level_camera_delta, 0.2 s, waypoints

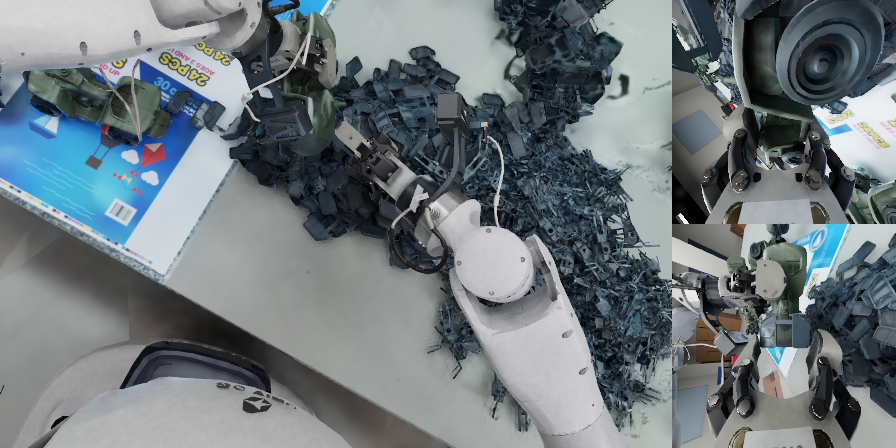R 177 701 287, -56 38 73, 60 80 5, 66. L 126 733 384, 64 76 4, -77 64 2, 62. Camera 882, 21 95 23, 98 -22 0

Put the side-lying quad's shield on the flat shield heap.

R502498498500500500460 L500500500500500500460
